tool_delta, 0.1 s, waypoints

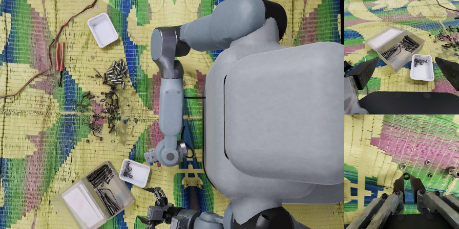R -8 1311 -71, 0 100 0, -29 0 96, 13. L -118 1135 -262, -79 59 14, 18 1 98, 101. Camera 1358, 0 100 6, 100 0 0

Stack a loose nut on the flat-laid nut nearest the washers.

R494531492501500500491 L500500501
